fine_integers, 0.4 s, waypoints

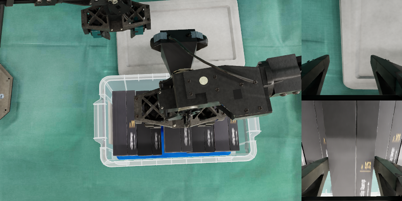R -67 -36 187, 0 -1 -100, 5 -100 1, 52. L 151 95 59, -1 0 -100, 9 -100 -1, 49. Camera -153 9 790, 18 1 -98, 1 -100 -1
-6714,-3609,18718,31340,733,51,5168,15091,9509,5919,-31328,-1444,148,4939

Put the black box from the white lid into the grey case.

-6712,-3603,15750,31289,784,59,1071,15120,9521,5919,-31328,-1455,148,4986
